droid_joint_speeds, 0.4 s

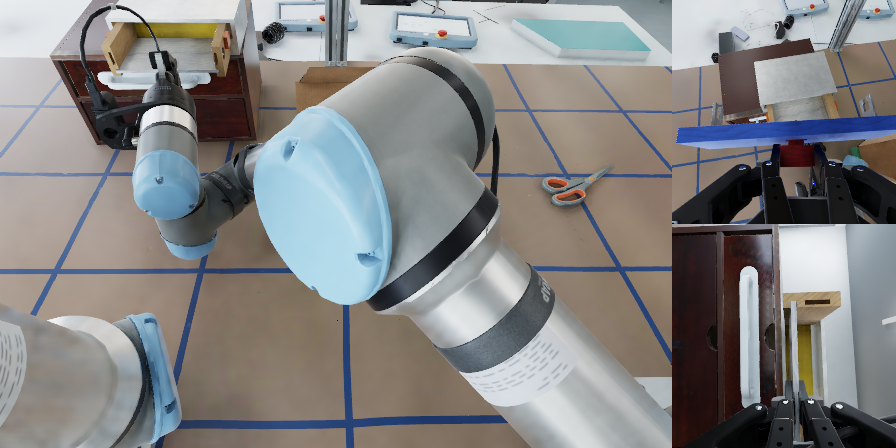R joints 141 -28 69 -222 -128 -91, 580 292 220, 98 22 0, 0 0 100, 6. L joints -68 -71 -94 -78 74 28, 497 352 487, 49 -9 -87, -18 -98 0, 36. Camera -78 32 577, 65 -3 -76, -2 -100 2

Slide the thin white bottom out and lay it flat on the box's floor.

[0.04, -0.04, 0.08, -0.03, -0.04, 0.00, 1.00, 0.00, 0.00, 0.00, 0.00, 0.00, 0.00, 1.00]
